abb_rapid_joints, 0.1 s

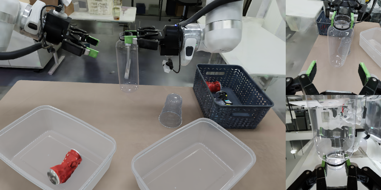R joints 15 10 6 -112 98 109 58, 536 44 329, -2 100 -4, -100 -2 -1, 39. L joints -46 -9 36 -125 -70 119 111, 531 142 285, 9 -90 -42, -99 -12 4, 83. Camera -83 20 573, 79 -5 -61, -1 -100 6
T_ROB_R: MoveAbsJ [15.4,9.7,6.0,-112.3,98.3,109.2,58.0], vmax, fine, tool0;
T_ROB_R: g_MoveTo 38.7;
T_ROB_L: MoveAbsJ [-46.2,-9.4,36.2,-125.4,-69.6,119.1,110.9], vmax, fine, tool0;
T_ROB_L: g_MoveTo 83.4;

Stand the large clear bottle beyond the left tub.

T_ROB_R: MoveAbsJ [15.8,9.9,6.6,-112.7,101.0,110.0,57.0], vmax, fine, tool0;
T_ROB_R: g_MoveTo 0.0;
T_ROB_L: MoveAbsJ [-46.2,-8.9,36.7,-124.9,-70.5,117.5,113.4], vmax, fine, tool0;
T_ROB_L: g_MoveTo 83.5;
